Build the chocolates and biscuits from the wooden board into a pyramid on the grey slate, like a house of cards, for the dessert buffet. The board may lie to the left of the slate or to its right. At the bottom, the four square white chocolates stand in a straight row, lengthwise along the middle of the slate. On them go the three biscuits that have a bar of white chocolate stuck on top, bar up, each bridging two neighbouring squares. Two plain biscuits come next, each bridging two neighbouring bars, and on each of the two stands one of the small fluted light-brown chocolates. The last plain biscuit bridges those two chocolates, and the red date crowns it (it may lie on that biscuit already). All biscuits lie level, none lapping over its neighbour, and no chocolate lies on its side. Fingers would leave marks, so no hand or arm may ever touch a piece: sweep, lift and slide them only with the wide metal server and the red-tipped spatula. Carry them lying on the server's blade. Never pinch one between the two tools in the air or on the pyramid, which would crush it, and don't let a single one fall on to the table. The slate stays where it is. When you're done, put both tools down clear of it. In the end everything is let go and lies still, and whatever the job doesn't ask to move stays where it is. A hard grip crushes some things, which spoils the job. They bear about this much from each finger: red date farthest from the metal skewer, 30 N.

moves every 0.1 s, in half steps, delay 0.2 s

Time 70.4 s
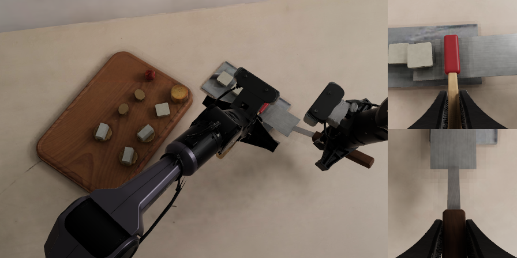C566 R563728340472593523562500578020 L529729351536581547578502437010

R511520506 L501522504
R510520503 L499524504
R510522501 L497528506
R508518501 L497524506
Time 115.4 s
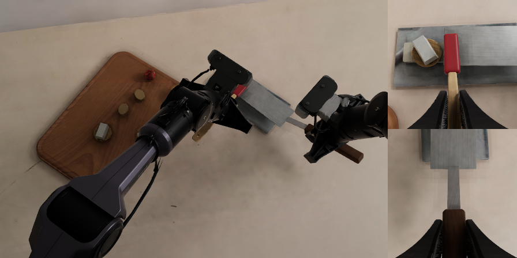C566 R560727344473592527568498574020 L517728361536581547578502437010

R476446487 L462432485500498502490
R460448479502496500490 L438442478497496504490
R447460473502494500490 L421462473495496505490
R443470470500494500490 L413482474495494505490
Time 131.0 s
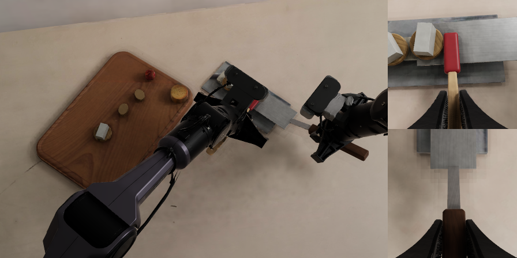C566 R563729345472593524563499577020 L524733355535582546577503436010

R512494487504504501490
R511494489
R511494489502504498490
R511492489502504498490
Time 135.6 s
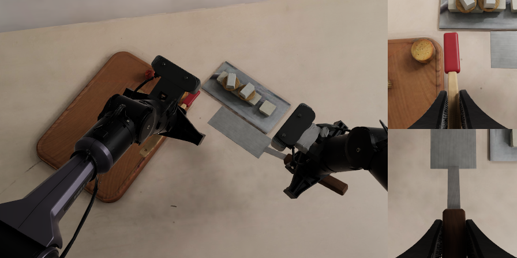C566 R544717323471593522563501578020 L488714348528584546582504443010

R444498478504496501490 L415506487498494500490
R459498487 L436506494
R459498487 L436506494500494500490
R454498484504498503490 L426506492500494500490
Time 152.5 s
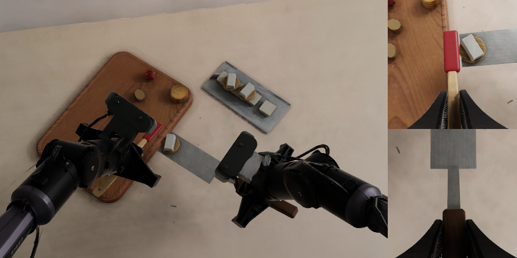C566 R525719315470593522558499582020 L476710329529585544580504440010

R544506518 L563512514
R545506514498502500490 L563512514
R550508517 L572510518498504500490
R561508524 L586510520
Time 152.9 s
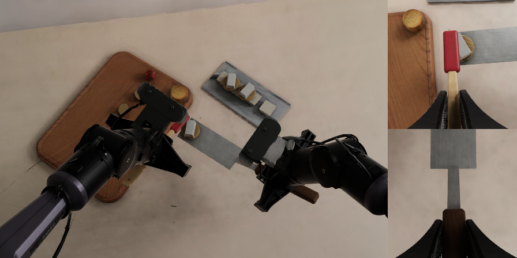C566 R534718320470593523559498581020 L487710333529585543580503440010

R545508514 L565510513
R542508516496502501490 L565510513
R548508520 L571510515500502500490
R557508528 L586508520
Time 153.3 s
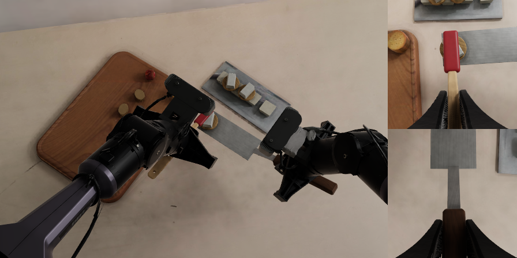C566 R543718325471593525560497580020 L498710337530585543579503439010

R540506519 L565510513
R540506521496502501490 L565510513500504500490
R545508524 L571510515
R555508529 L586508520
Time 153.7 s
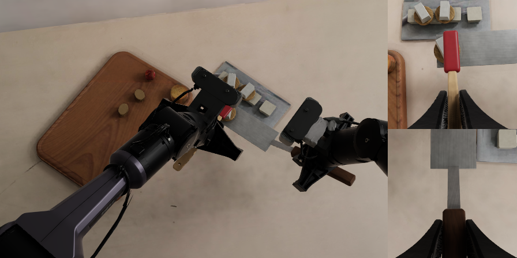C566 R551718329472593525561498579020 L509711340531585544579503439010

R538508521 L565510511
R536512519498502502490 L561524508
R540516521 L565538513500504500490
R547520526 L577548516
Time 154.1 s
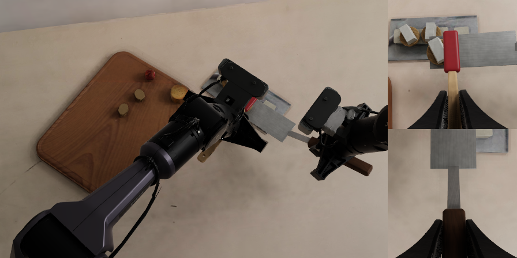C566 R560718334473593525562497578020 L520711344531584544578503438010

R538518521 L563542508
R522522513496502503490 L546548502
R511524508496502503490 L532552500
R507524505496502503490 L526552501
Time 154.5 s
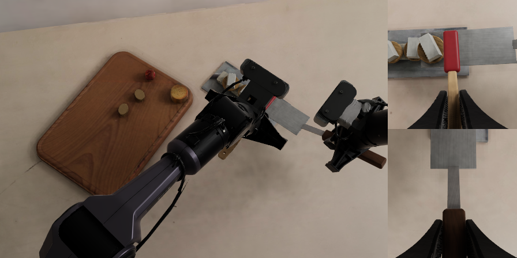C566 R567720338474593525563497578020 L530717347532584544578503437010

R505522505 L526546501
R505518507 L526536501
R503514506 L524526499
R503516506 L518522500
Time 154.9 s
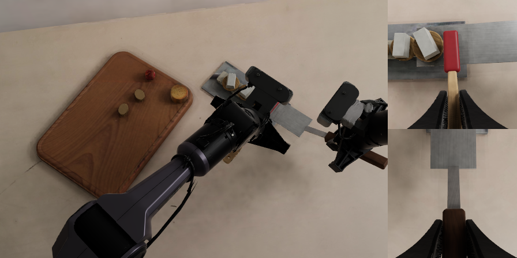C566 R569723338473593523563499578020 L532725347531585542578503438010

R503518506 L512520502
R503522506 L508520503
R501518504 L506520501
R502518502 L502524502
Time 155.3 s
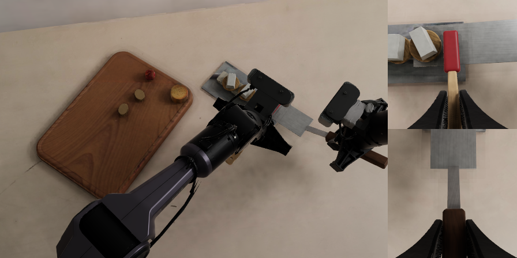C566 R570725339473593524563498578020 L533726348532584543578503437010

R502520500 L500528502
R502518498 L500524502
R501516496 L502520500
R499512496 L502516498
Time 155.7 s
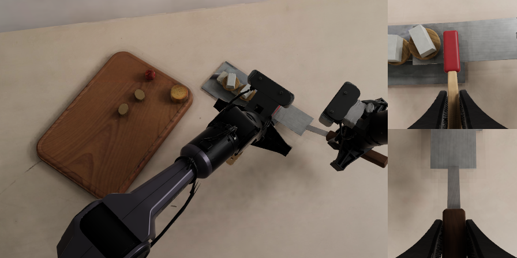C566 R570726340473593524563498578020 L533728348532584543578503437010

R497512494 L504516501
R497514494 L504516499
R497514494 L504514499
R497510494 L502510498
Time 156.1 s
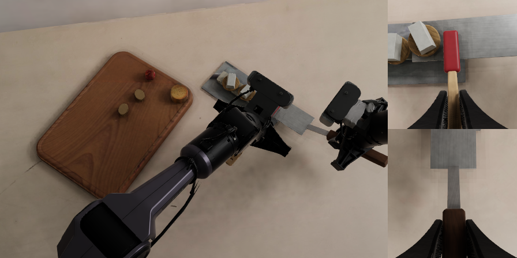C566 R570727340473593524563498578020 L533729348532584543578503437010

R499506496 L502506498
L502504498
L500502500
hold
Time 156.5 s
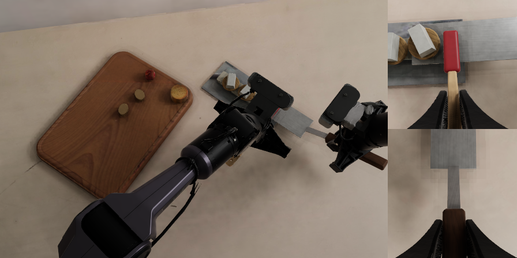C566 R570728339472593524563499577020 L533730348532584543577503437010

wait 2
L500504500
R500502500 L500506500
R500504500 L500514500
R502504500 L498518500
R500504500 L498518500
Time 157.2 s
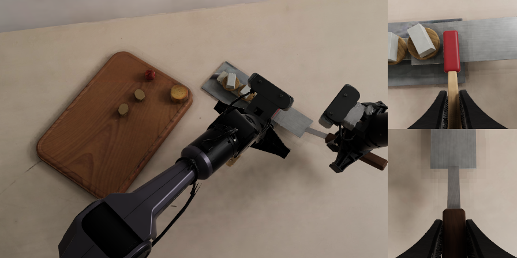C566 R570728339472593523563500577020 L533731348532584543577503436010

R500504502 L500516500
L500510502
L500504502
hold
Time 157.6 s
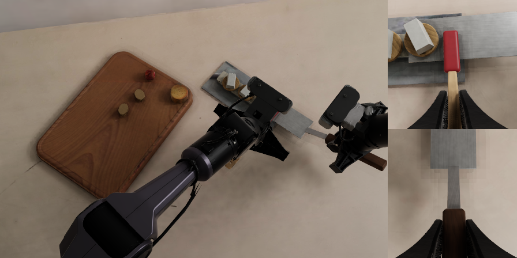C566 R570729340472593523564500577020 L533733348532584543577503436010

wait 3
L498500502
L496500503
R500492500502500500490 L493500505
R502488502504500501490 L491500507500498500490
R504490497 L493500505
R507492493504502501490 L496500503
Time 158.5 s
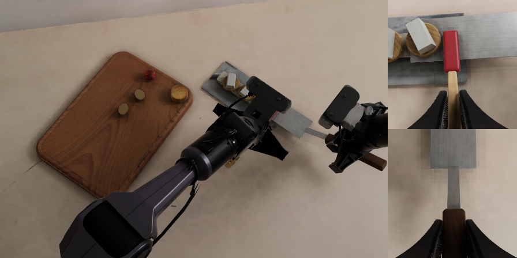C566 R570729340472593524564500577020 L532733349532584543577503437010

R510492489502504500490 L496502501
R510494487
R510494487502506498490
R512494485502506498490
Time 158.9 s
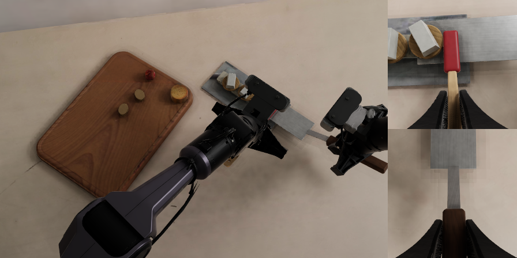C566 R571729338472593524564500577020 L532733349532584544577503437010

R512494485502506500490
R512494485502506500490
R512494485
R510494487502504500490
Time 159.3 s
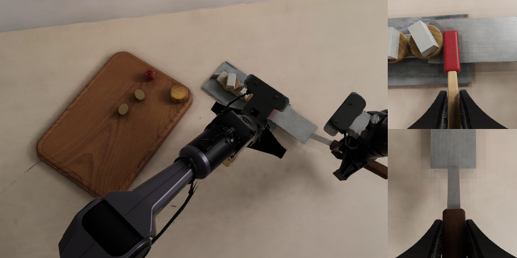C566 R572729336473593525566499575020 L532733349532584544578503437010

R510494487502504498490
R510496487504506499490
R510494489504506501490 L500500498
R509494491 L503500496
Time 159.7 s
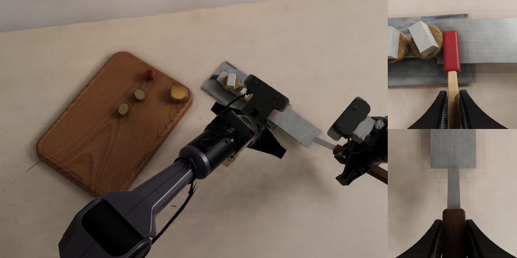C566 R574729333473593525568499574020 L532733349532584544578503437010

R507492495 L507490493
R504490497 L509484491
R502490498 L509480491500502500490
R502488498 L509476493
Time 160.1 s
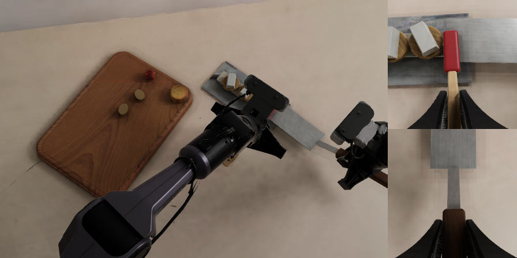C566 R575729331473593526569499572020 L532733349532584543578503437010

R502488498 L509472493
R502488498 L509468491
R503488496 L509466491
R503490496500502500490 L511468493
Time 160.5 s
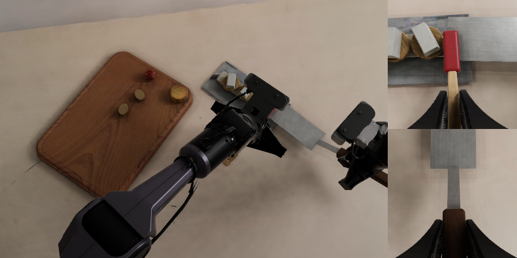C566 R575728331474593527569498572020 L532732349531585543578503437010

R503492496 L513472494
R501494496 L513474494
R501496496 L513474494
R501496496 L513476496
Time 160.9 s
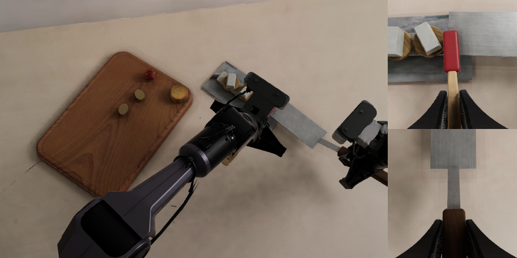C566 R575727332474592528570498572020 L531731349530585543578504437010

R501496496 L513476496
R501496496 L513480496
R500498498 L508486499
L504492501
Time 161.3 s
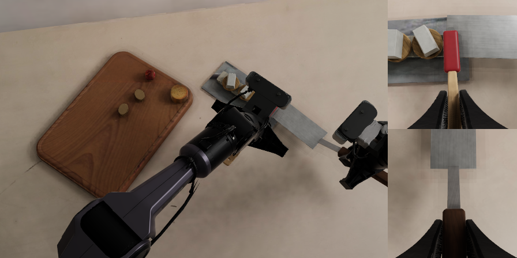C566 R575727331474592528570498572020 L532729348531585543577504437010

hold
hold
hold
R502492500 L500488500
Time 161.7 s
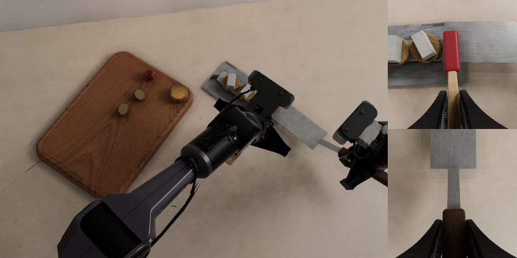C566 R575727331474592528570498572020 L533728348532584543577504436010

R500482500 L498478500
R496466503 L492460501
R491456507500498500490 L486444502500498500490
R476458517500492500490 L459450509498494500490
R459466523500488500490 L433460515498488500490
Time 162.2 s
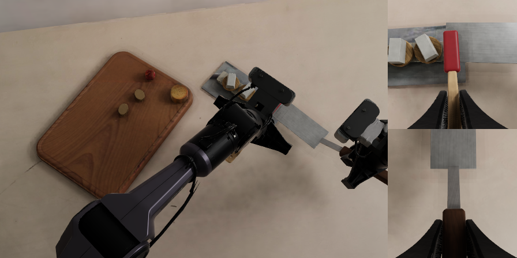C566 R575723331474592528570498571020 L533723348532584543577504436010

R461478519500488500490 L433480515498490502490
R457488520500488500490 L423498518498488502490
R450496524498486502490 L419508519498486502490
R446502529498484502490 L414510521498486500490
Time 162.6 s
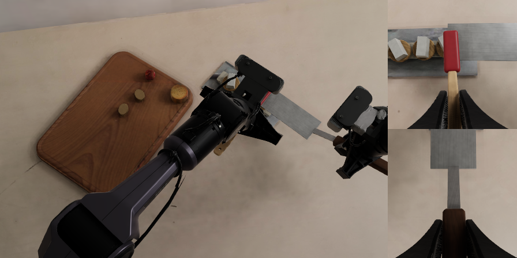C566 R570718334472592527566498575020 L523716349529585544580504440010

R441502531498484502490 L412508525500486500490
R441502531498484500490 L410506526500486500490
R441502531498484500490 L410506524500486500490
R439502530498484500490 L410506522500486498490
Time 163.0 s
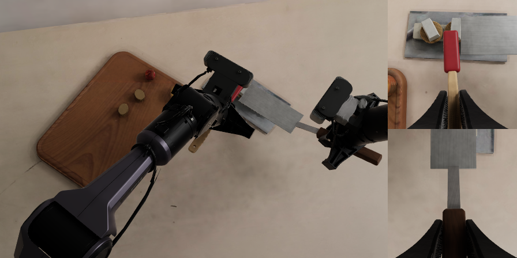C566 R561717339470592523559499581020 L510716352525585545584504446010

R439502532500484500490 L410506522500486498490
R439502530500484500490 L412506523500486500490
R439508530500484500490 L412516523500486500490
R439514530498484500490 L414526521498486500490
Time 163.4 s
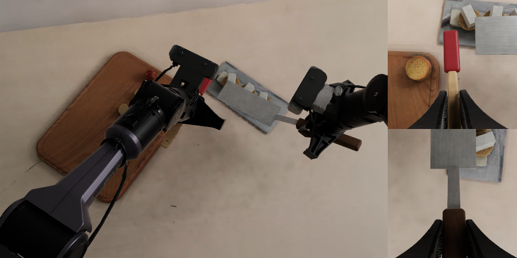C566 R553717344468592521552499585020 L497716355522585547587504451010

R444516527498484500490 L421532520498488500490
R459514519500488500490 L442528514500490500490
R472516514500492500490 L460532511500494498490
R478520511 L473536508
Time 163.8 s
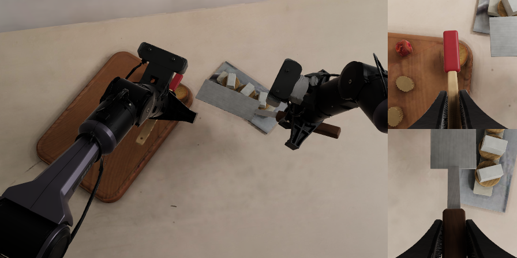C566 R543719348466593517544499590020 L482719358518586548591504458010

R481520510 L479538507500496498490
R483518510502496500490 L483540506
R484514512 L481540506
R486514512 L488540502
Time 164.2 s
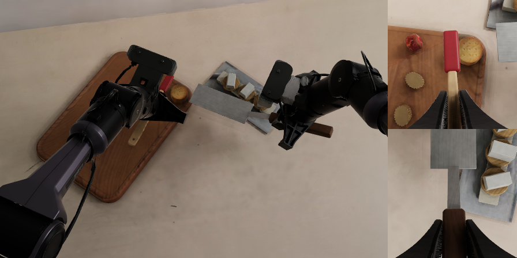C566 R541722348467593515543501590020 L480722359519585549591503459010

R489514511 L494538499
R491516509 L499538496
R491514507 L497534496
R491516505 L496532497
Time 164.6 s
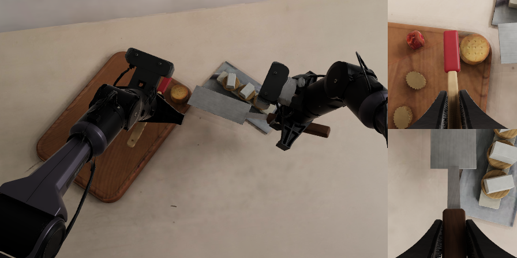C566 R541724350467593516542500591020 L479725359519585549591503459010

R492518503 L498532498
R492516501 L498530498
R492512501 L499526496
R492510501 L499524496
